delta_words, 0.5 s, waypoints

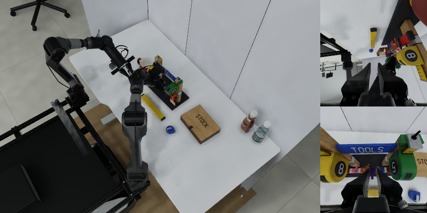R 16 1149 851, 53 74 41, 63 -2 -78, 16. L -143 1129 878, 61 56 -56, 74 -17 65, 18. Camera 1291, 0 85 52, 100 0 0

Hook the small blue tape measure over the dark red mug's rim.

R left 12 up 17 near 7 tipaway 0 close 1 L right 0 open 1
